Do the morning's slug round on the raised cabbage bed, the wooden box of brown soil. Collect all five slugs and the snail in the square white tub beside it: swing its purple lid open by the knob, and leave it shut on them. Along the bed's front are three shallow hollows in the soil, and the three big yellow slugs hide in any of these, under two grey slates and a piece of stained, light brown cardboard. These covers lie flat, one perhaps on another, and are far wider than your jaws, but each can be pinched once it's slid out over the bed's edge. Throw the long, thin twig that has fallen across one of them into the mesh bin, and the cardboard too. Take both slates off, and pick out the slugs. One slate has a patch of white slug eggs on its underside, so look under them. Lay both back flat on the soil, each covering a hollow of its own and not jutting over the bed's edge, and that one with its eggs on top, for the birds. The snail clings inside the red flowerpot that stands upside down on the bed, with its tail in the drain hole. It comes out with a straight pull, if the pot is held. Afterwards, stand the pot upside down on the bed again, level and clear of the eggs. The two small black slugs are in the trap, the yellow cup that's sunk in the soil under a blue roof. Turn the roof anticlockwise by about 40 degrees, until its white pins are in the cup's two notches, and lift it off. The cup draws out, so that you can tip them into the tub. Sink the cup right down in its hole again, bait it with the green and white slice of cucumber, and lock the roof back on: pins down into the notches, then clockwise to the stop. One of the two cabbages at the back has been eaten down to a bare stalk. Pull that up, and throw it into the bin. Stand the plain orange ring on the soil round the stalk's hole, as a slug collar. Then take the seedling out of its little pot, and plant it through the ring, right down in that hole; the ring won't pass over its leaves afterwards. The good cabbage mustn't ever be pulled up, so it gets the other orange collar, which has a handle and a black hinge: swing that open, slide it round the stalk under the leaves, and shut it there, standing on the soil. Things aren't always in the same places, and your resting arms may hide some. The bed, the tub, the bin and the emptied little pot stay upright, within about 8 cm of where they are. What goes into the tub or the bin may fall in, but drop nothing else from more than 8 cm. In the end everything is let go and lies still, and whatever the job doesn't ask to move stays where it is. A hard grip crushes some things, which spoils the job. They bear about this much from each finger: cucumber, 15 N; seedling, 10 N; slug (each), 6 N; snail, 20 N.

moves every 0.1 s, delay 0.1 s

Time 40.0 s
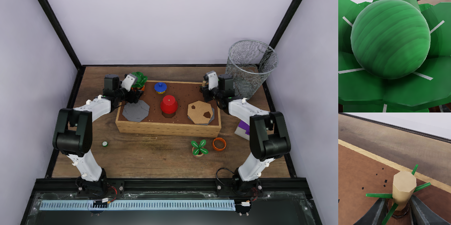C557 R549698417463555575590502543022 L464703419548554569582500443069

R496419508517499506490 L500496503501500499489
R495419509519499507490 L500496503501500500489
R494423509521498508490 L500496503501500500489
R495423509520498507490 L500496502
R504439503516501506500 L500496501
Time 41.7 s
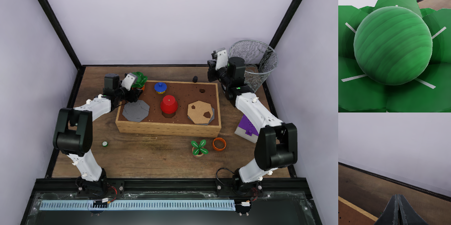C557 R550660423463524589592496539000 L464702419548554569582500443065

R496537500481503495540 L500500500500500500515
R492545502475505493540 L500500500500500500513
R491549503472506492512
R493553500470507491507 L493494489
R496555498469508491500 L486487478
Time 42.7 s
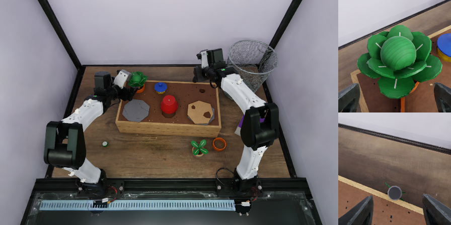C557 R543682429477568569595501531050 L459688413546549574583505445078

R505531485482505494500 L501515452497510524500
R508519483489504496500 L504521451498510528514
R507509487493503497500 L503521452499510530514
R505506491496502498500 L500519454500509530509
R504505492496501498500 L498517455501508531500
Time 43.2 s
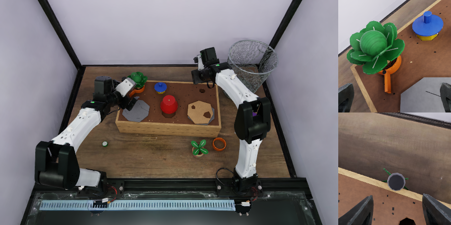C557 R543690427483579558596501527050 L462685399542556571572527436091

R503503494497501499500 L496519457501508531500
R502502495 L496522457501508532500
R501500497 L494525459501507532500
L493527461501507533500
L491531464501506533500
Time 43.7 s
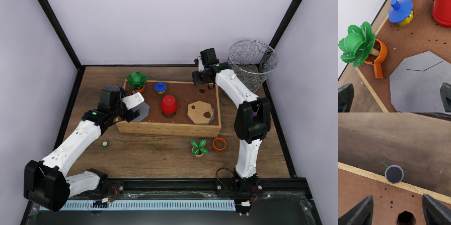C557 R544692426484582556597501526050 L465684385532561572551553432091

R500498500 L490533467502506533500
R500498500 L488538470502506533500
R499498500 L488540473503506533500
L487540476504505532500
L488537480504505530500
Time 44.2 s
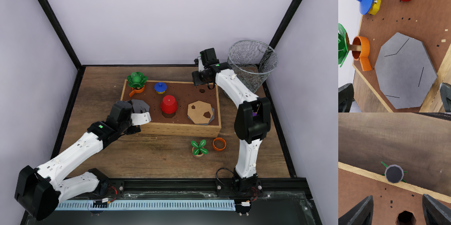C557 R544692426484582555597501526050 L467693374520565573522570432091

L488528487505503525500
L488521497504501518500
L489518503504499513500
L490519506502499510500
L491520505500499509500
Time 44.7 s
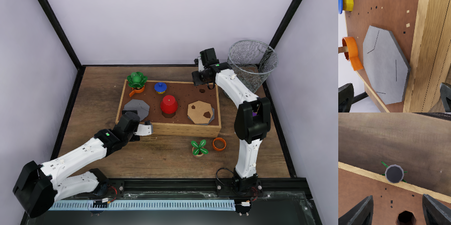C557 R543692426484582555597501526050 L466701370510564576503576435091

L492519504500500508500
L492518503500500507500
L492519502500500507500
L491519502499499507500
L491516501499499506500
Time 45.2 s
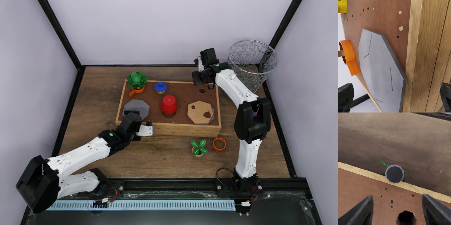C557 R543692426484582556597501526050 L467704372509563577499577436091

L490514500498498506500
L489512498498498505500
L489512498498498505500
L489512497498498505500
L489512497498498505500
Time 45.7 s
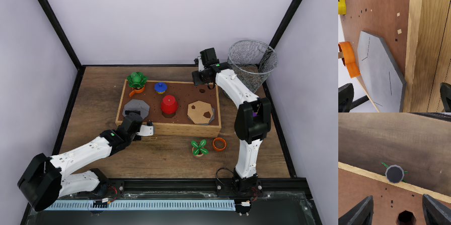C557 R543691426484581556597501526050 L467705373509563577498577437091

L490511497498498505500
L493508498498499504500
L495505499
L497503499
L498502498
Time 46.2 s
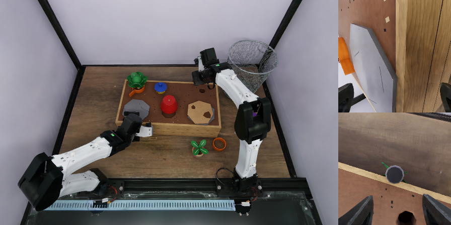C557 R543691426484581556597501526050 L465707373505564576496577436091

L500501498
L500501498
hold
hold
hold
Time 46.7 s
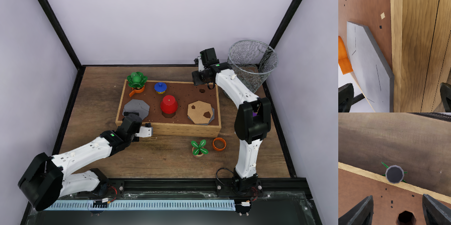C557 R543691426484581556597501526050 L464708372505565576496576435091

hold
hold
hold
R497503509503503500500 L501507502
R494506517506507501500 L502515503
R492509524508510502500 L502519502
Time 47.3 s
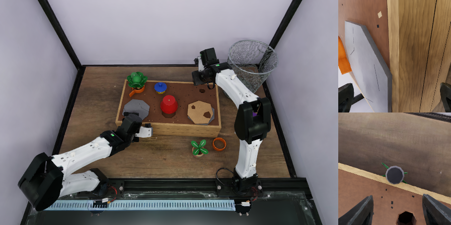C557 R543691426484581557597501526050 L464709372504565576495576435091

R492515529508512502500 L503518501
R496522524504510501500 L505511501503500497500
R500528518500507499500 L503515498
R503528512498505498500 L502514490
R503525508497503498500 L501514483
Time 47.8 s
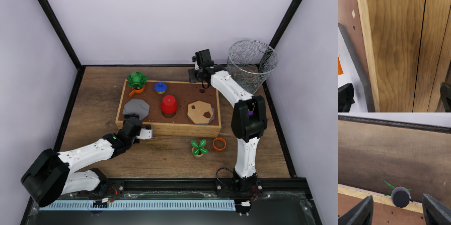C557 R540692432487575565598502518050 L464713373504563578496578438091

R503525507497503498500 L500514476496501500500
R502528505496502497500 L499514472495501500500
R503531505495502497500 L497515470495500501500
R503532504494502497500 L495515471494499501500
R503529504495502497500 L494516471494499502500
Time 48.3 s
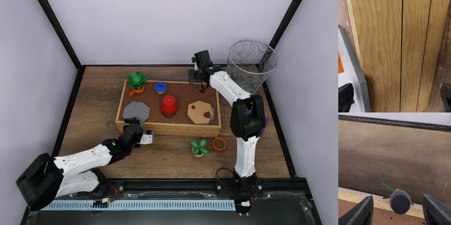C557 R540695433488576564599501516050 L465713367506560580497580440092

R503524503496502497500 L492516471494499502500
R503520503497502498500 L492516477494499502500
R503518503497501498500 L491516484494498502500
R502518503497501498500 L492504491496498503500
R502518502497501498500 L492492494498498503500
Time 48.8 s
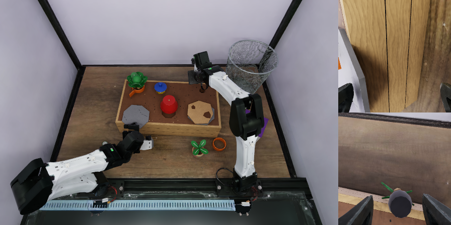C557 R540697434489577563599501516050 L466713361508560580497580440092

R503517502497501498460 L493488499507497503500
R502511502498501498460 L496484506515496501500
R502504501499501499464 L501481513523495499500
R502502501499501499475 L502480518528495498500
R501502501500501499475 L504477521531495497460
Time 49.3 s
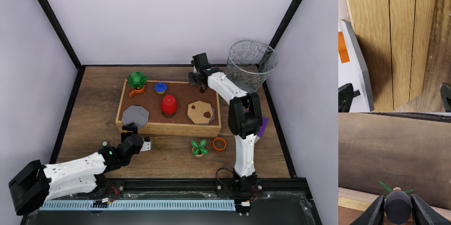C557 R540701434490578562599500515027 L463711361503552585496585448092

R501502501500501499475 L506473523534495495460
R501502500 L507473518527497494460
R501502500 L506477511518498494460
R501493502 L505482505510500495460
R501485504 L504490502505501497470
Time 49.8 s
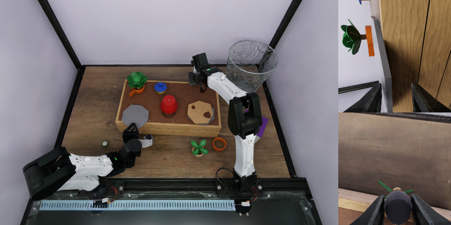C557 R540701434491578562599500515027 L464706367499525597499597475022

R501473504 L503499500501502500488
R501461501 L502505499499503501493
R502448499 L501511497496503504495
R503442498 L501513497495503504500
R506444494502499501490 L501513497495503504500
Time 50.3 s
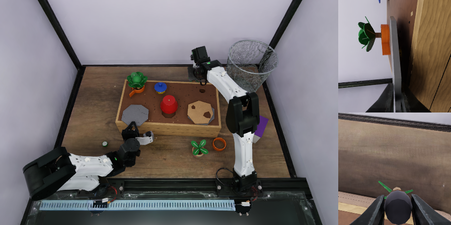C557 R540692437492578562599499514027 L464701368499518598504598482006

R510450490502500501490 L501512497496503504496
R518456484504501500490 L501499497496502503496
R523453481508501500490 L501486497496502503496
R529443479514502501490 L501475497496502503496
R532430478519502502490 L501466499497501503496
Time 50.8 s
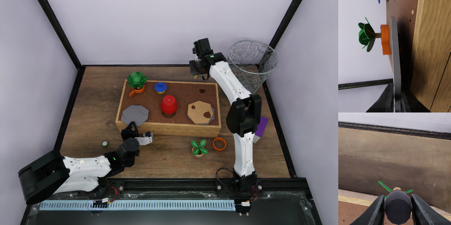C557 R542684435493578562599498513027 L464700367500520598502598480006

R523432487520501503490 L502471501
R520432491522500503490 L503462503
R520439491521500502490 L503453504503498496496
R525444487520500501490 L502442505503499491497
R528436485522501501490 L501434506503499485497
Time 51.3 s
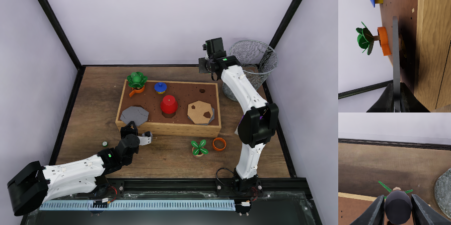C557 R551670429495569572600498509027 L464696366501529596492595471005

R530428485524501501490 L499439507501499477497
R529425485526501501490 L497448507498499472497
R528428486525501501490 L497458507495500469497
R529433487524501500490 L499461507494501466497
R531437492523501500490 L501460507495501464497
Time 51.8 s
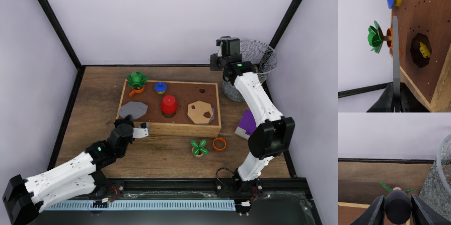C557 R562655425498554584600499504027 L463685367507537593508592462005

R532441497523501500490 L504458507496502463497
R535451504522500500490 L505456507497503462497
R535460509520499500490 L506453507498503462497
R535468511518498499490 L507450508499503461497
R534472512518497499490 L508448508500503462497
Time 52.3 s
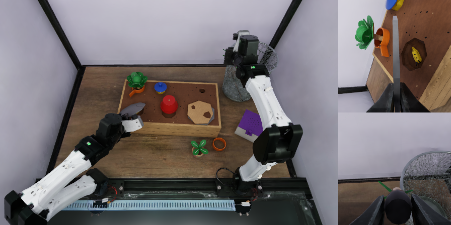C557 R577646428505540592600499495027 L460684368520549585537576447005

R533477514517497499490 L508447509500504462497
R531483515515496499490 L508447509501504464497
R519483511513496498490 L509449508504504471497
R515484510512495498490 L510453508506504474497
R512483507511495497490 L509456509507504476497
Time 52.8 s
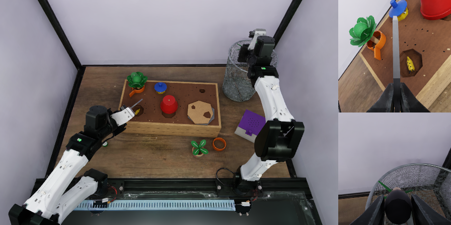C557 R593646434509531595600501490027 L459681369536551578559552438005

R513482507511495497490 L507458511508502478497
R512484505510496497490 L504459512509501481497
R507484502509496497490 L504461513509502478497
R499483499508495497490 L502462515507502474497
R496481498507495497490 L500465517506502472497
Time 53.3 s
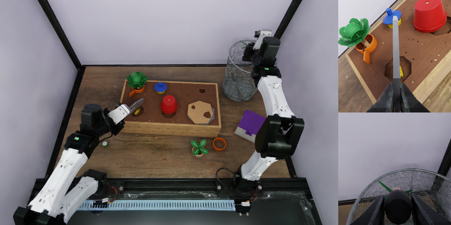C557 R599647437510526596599502490027 L459681369547549573567533434005

R495481497507495497490 L502468515506503472497
R495483497506495497490 L505467513508504476497
R495483497506495497490 L505465512509505476497
R496484496506496498490 L503464513509504477497
R496486496504497498490 L502464513510504479497
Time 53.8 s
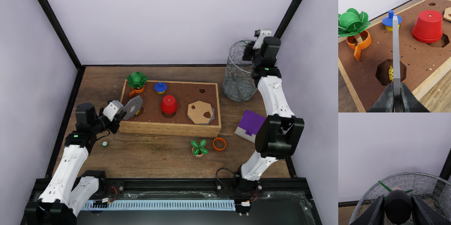C557 R598646438507524597600501493027 L458684371559543568574505433005

R498488495503499499490 L502464511512503485497
R500488495 L504463509514503491497
R500489495 L503462508515502496497
R501491496 L501464509515501498497
R501495498 L500466509515500499497
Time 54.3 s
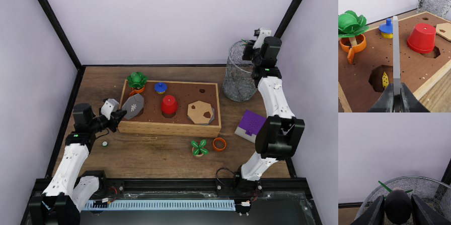C557 R596643437505521598600500495026 L459683372566536566573492432005

L499466509515500499497
R501503501 L499468509515500499497
R501503501 L499471508513500500497
R501503501 L499476506511500500497
R501503501 L499482505508500500497
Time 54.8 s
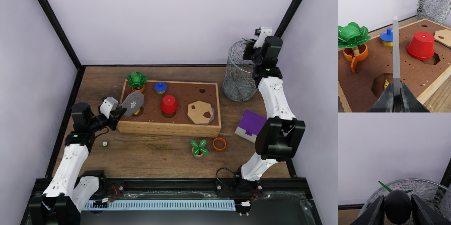C557 R596642436505520598600500495027 L459678373567530568572495431005

R501503501 L499488503505499500497
R501503501 L499495502
R501503501
R501503501 L499502501
R501503501 L500503500
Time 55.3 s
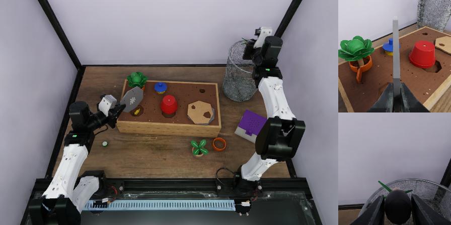C557 R596642436505520598600500495027 L459674374567525570572500431005

R501503501 L499503500
R500503501 L499503500
R500502501 L499502501
R501502501 L499503501
R501502501 L499502500
R500502501 L499502500
L500502500
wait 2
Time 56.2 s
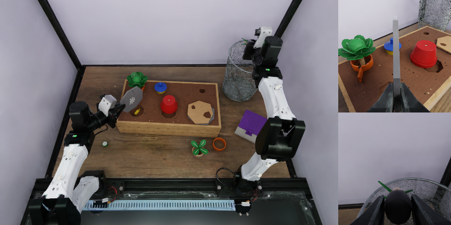C557 R597642436505520598600500495027 L458674374566525571573500432005

hold
hold
hold
hold
hold
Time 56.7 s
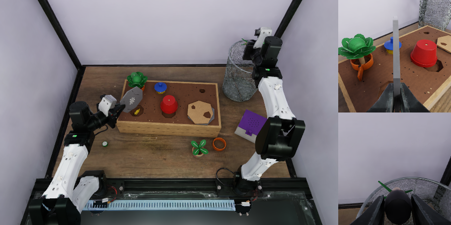C557 R597643436505521598600500495027 L458675374566526571573499432005

hold
R500499501500499500530
R501500501500499501530
R501500501500499501527
R500502501
R500503501
R499503501
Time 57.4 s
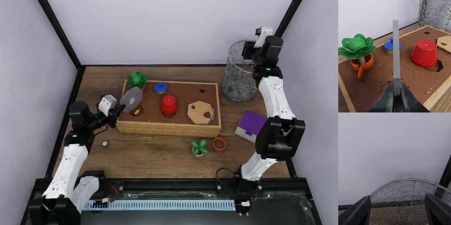C557 R597642437506520598600500494055 L458675374566526571573499432005

R487507493497498500531
R475510485495497500531
R465514478493496500521
R456515471492495500500
R456511468493496499500
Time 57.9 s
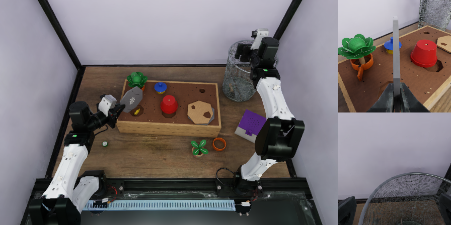C557 R592645435503525597600500497086 L458675374566526571573499432005

R460510467493497499500
R463513468492498499500
R463517468491498499500
R463520468490498498500
R464520468490498498500
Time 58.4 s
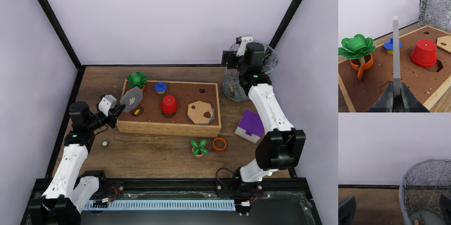C557 R575647426496531595600499505086 L458675374566526571573499432005

R465519468490498498500
R466519468490499498500
R467520467490499498500
R467521467490499498500
R468523467490499498500
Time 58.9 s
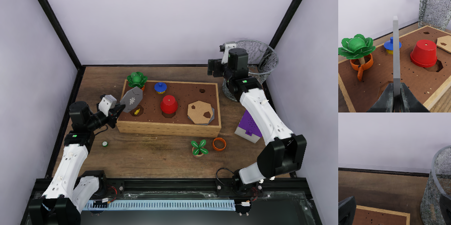C557 R559652416490540591599499511086 L458675374566526571573499432005

R470523468490499498500
R471526468490499498500
R472528469491500498500
R473530469491500497500
R473530470491499497500
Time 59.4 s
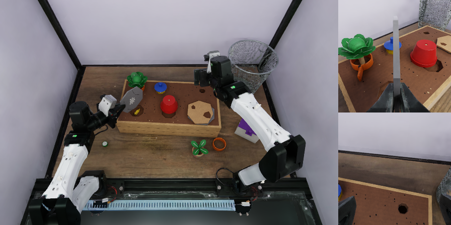C557 R544659407486549586599499517086 L458675374566526571573499432005

R474529470491499497500
R474530471491499497500
R474532472491499497500
R473535472491499496500
R473538474490500496500
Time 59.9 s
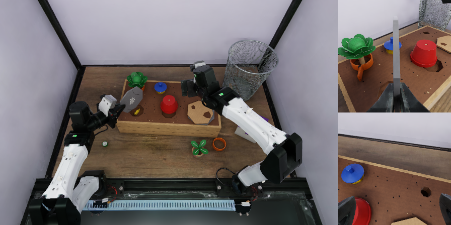C557 R530665398480555581597501523086 L458675374566526571573499432005

R473540474489500495500
R474540474489500495500
R475537474490499495500
R485527481493500496500
R487523483494501496500
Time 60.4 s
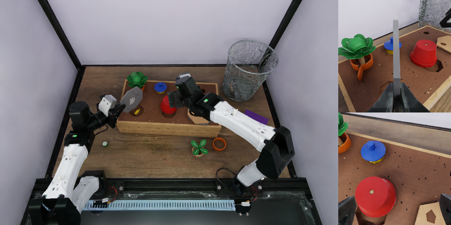C557 R517675389478564573596502528086 L458675374566526571573499432005

R489520485495501496500
R487520484495500496500
R490516486497500496500
R493513493498501497500
R496511498499501497500
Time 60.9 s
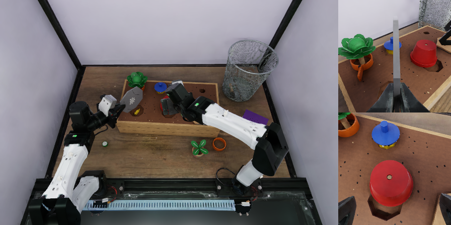C557 R511682384477569569596502530086 L458675374566526571573499432005

R497512500499501497500
R496511500500501497500
R495508500
R494506501
R493506501501500499500
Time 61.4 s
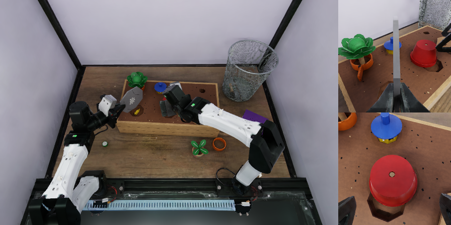C557 R510686385479571567596501529086 L458675374566526571573499432005

R495505501
R496502500
R497499499
R498498499
R498498499
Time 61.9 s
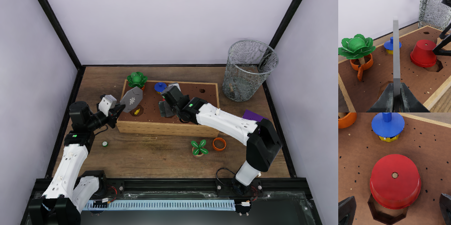C557 R509688385479572567596501529086 L458675374566526571573499432005

R498498499
R498499499
hold
hold
hold
hold
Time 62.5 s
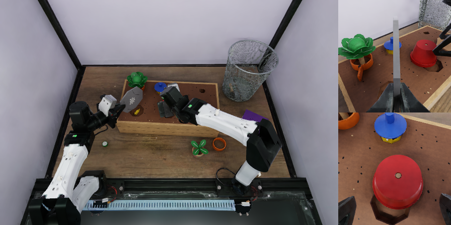C557 R508688385479571568596501529086 L458675374566526571573499432005

hold
hold
hold
R498509508
R496517516
R494522522
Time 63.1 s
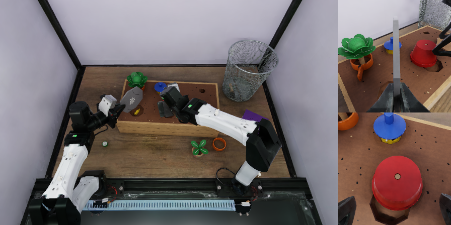C557 R507688386479570568596500529086 L458675374566526571573499432005

R495523523
R497516520
R496508516
R496502510501497501500
R497500506501497500500
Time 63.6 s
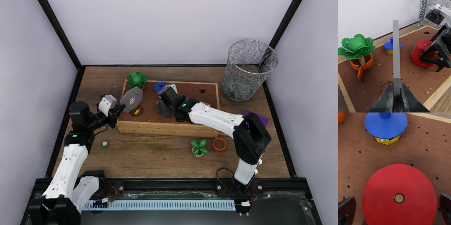C557 R506697392481571568596500527086 L458675374566526571573499432005

R498498503500497500500
R499498503
R500498502
hold
R500500501499498500470
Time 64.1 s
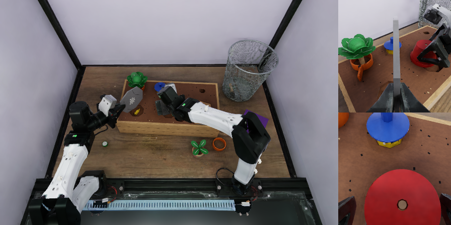C557 R505697393481570568596500527086 L458675374566526571573499432005

R500499501500498500470
R500499501500499500480
R500499500500499500485
R500499500500500500485
R500499500500500500485
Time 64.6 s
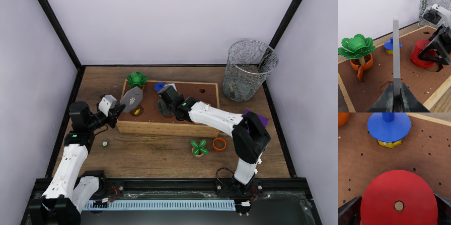C557 R505697393480571567596500529072 L458675374566526571573499432005

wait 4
R501486500
R501473501
R508471511
R517477520
R526491527
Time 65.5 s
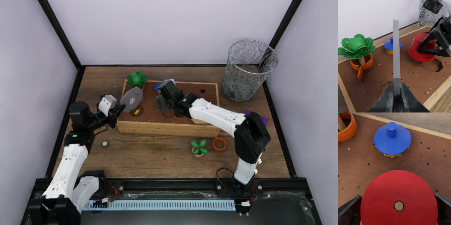C557 R504690395478570568596501529072 L458675374566526571573499432005

R529500530
R525502530
R521503530499497498490
R518503529500497499490
R515502527500497499490
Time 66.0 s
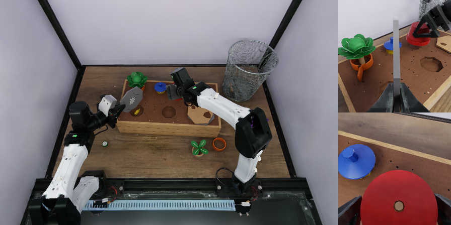C557 R516688408481571568596500526072 L458675374566526571573499432005

R510501521501497500490
R503505514501497500490
R499509508501497501490
R497511506502497501490
R496509504502498501490
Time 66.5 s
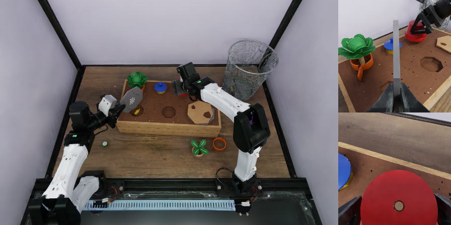C557 R521691415481572567596500527072 L458675374566526571573499432005

R497512501
R498515500
R499517499
R500518499
R499517499
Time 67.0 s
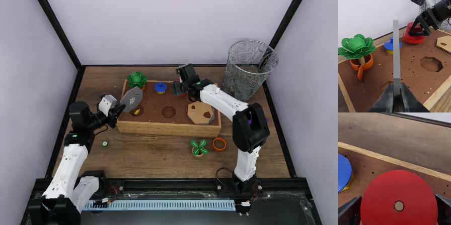C557 R521693416480571568596500528072 L458675374566526571573499432005

R499515500
R499512500
R499509500
R500508499
R500508499
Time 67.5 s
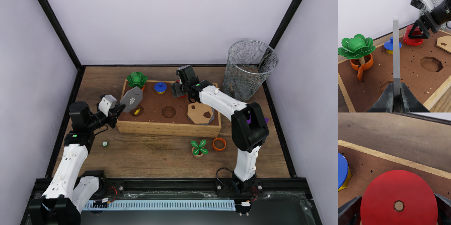C557 R520695416480571568596500528072 L458675374566526571573499432005

R500508498
R500507498
R500504499500500500515
R500501500500500500515
R500501499500500500514
